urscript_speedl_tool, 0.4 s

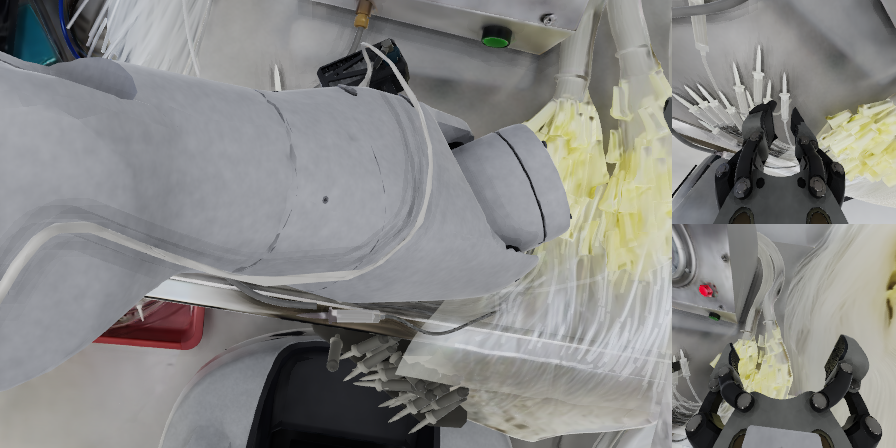R 332 619 123, 0 60 80, 100 -2 2, 121. L 67 722 73, -8 98 19, 91 0 40, 18. Camera 763, 0 100 3, 100 0 0

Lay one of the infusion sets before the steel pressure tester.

speedl(in_tool([0.000, 0.000, 0.000, 0.00, 0.00, 0.00]), a=5) # right
rq_move(0) # right
speedl(in_tool([-0.007, 0.002, 0.025, 0.00, 0.00, -0.01]), a=5) # left
rq_move(217) # left
